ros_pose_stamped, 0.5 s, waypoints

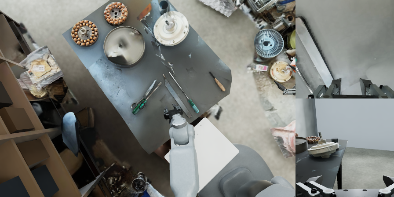R 540 -333 202, 93 24 -27, 25 -97 1, 101. L 674 174 58, 41 -14 -90, 25 97 -4, 32. Camera 684 300 1266, 7 -4 -100, -51 -86 0
right_pose: {position: {x: 0.5400, y: -0.3328, z: 0.2019}, orientation: {x: -0.790, y: -0.104, z: -0.599, w: 0.075}}
right_gripper: {position: 0.1010}
left_pose: {position: {x: 0.6744, y: 0.1744, z: 0.0581}, orientation: {x: 0.119, y: 0.967, z: -0.048, w: 0.219}}
left_gripper: {position: 0.0322}

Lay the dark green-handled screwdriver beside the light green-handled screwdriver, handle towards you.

left_pose: {position: {x: 0.6963, y: 0.2716, z: 0.0687}, orientation: {x: 0.396, y: 0.889, z: -0.036, w: 0.226}}
left_gripper: {position: 0.0333}
